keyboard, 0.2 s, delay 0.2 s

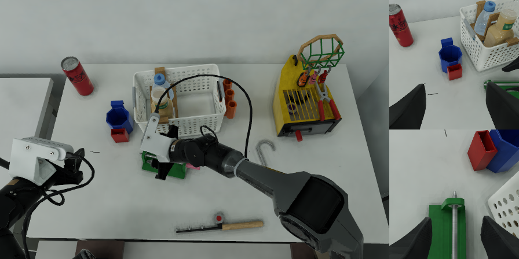R -129 764 304, -60 75 28, 25 -16 96, 45. L -291 586 240, 18 57 80, 97 1 -23, 56. Camera 854, -2 90 44, 100 3 0

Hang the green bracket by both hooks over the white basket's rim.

R> a11 f12 w2 L> x1
